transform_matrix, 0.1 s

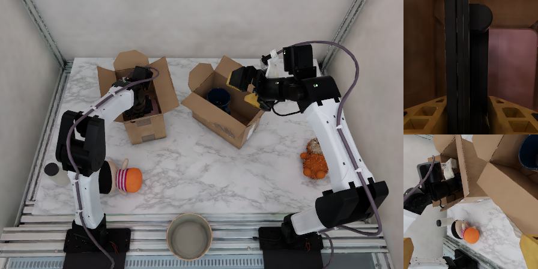R 340 -122 336, 39 72 -57, 5 -63 -77, 91. L 456 214 68, 37 14 -92, 29 -96 -3, 28. Camera -157 6 973, 49 -3 -87, -1 -100 3
right matrix: 0.918 0.046 0.394 0.340 -0.278 -0.633 0.723 -0.122 0.282 -0.773 -0.568 0.336; gripper: 0.091
left matrix: 0.882 0.287 0.373 0.456 0.250 -0.957 0.144 0.214 0.399 -0.034 -0.916 0.068; gripper: 0.028

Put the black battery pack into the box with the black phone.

right matrix: 0.918 0.046 0.394 0.340 -0.278 -0.633 0.723 -0.123 0.282 -0.773 -0.568 0.336
left matrix: 0.896 0.277 0.348 0.449 0.238 -0.959 0.151 0.217 0.376 -0.053 -0.925 0.062; gripper: 0.000
